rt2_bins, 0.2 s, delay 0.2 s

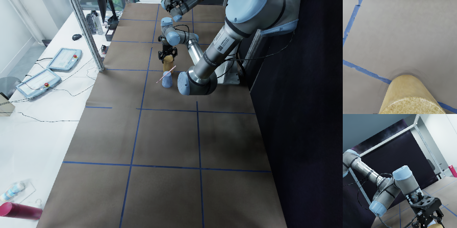R 396 -333 346, 2 100 0, 86 -2 -50, 87. L 432 -1 107, -1 0 -100, -92 -40 1, 83. Camera 372 1118 1010, 2 -57 -82, -100 -3 1

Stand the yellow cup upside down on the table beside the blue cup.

0 128 128 128 128 128 128 0 128 128 128 128 128 128 0
